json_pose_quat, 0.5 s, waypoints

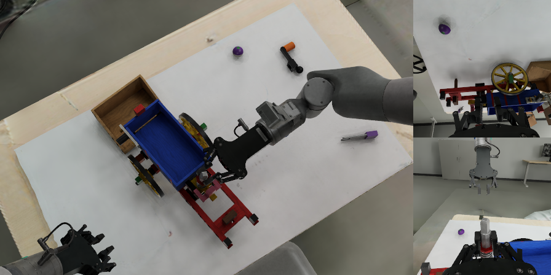R 364 -42 192, -9 100 -1, 99 9 9, 16. L 349 187 194, 9 -50 -86, 99 17 0, 21. Camera 189 64 1038, 27 -16 -95, -51 -86 0
{"right": {"position": [0.364, -0.042, 0.192], "rotation": [0.499, -0.453, -0.546, -0.497], "gripper": 0.016}, "left": {"position": [0.349, 0.187, 0.194], "rotation": [0.200, 0.623, 0.737, -0.169], "gripper": 0.021}}

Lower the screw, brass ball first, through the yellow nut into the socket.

{"right": {"rotation": [0.500, -0.455, -0.547, -0.494], "gripper": 0.000}, "left": {"position": [0.349, 0.188, 0.195], "rotation": [0.198, 0.622, 0.738, -0.169], "gripper": 0.020}}
